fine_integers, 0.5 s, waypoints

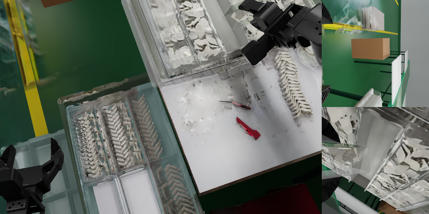R 657 -453 196, 77 1 -64, 54 52 66, 56. L 474 223 187, 95 -15 -28, -15 -99 2, 94. Camera 136 -1 969, 38 -13 -92, -32 -95 0
65716,-45300,19607,11309,20382,5435,5576,47405,22265,18691,24208,-1646,18210,9440

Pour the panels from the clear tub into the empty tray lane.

66458,-46007,19229,10999,20676,4963,3987,47405,22265,18691,24208,-1646,18210,9440
